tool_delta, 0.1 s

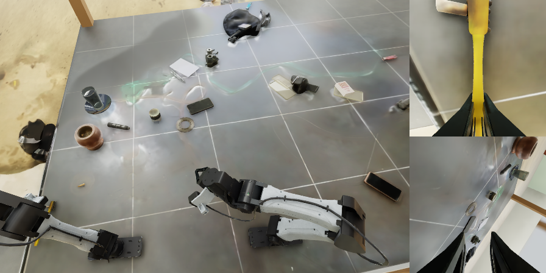R -33 744 318, -54 57 62, -63 -76 15, 30. L -681 926 177, 13 99 -4, 99 -12 7, 10. Camera 1047, -2 84 54, 100 2 0

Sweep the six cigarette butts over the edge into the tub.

R500500500500500500501 L498474500499498507490
